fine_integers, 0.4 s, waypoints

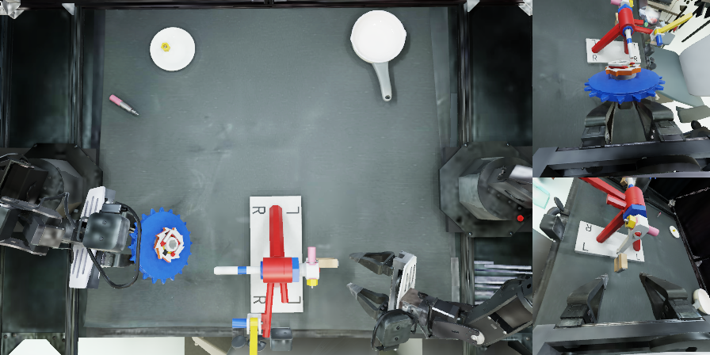R -161 -163 108, 26 77 -58, 91 0 41, 60. L -100 213 188, -24 -62 -75, -96 5 27, 28. Camera -21 -3 832, 6 1 -100, 0 -100 -1
-16143,-16301,10763,-16056,-19690,-12248,6041,-10049,21286,18754,17665,-16940,3546,2817

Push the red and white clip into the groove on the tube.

-16012,-16771,10179,-15939,-19874,-12347,6160,-13550,21100,16613,20886,-20511,938,0
